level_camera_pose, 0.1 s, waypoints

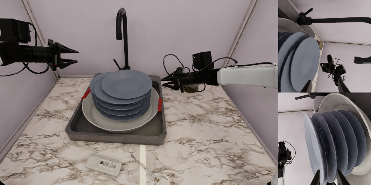R 126 385 541, -86 40 32, 36 92 -18, 24. L -263 257 535, 74 33 59, 27 -94 18, 38. Camera 563, 1 64 77, 100 -2 0
R532596385414540532536592482024 L434564384574533559527406518038

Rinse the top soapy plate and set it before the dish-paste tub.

R530593386412537531534593486024 L434563384574531560527405516038
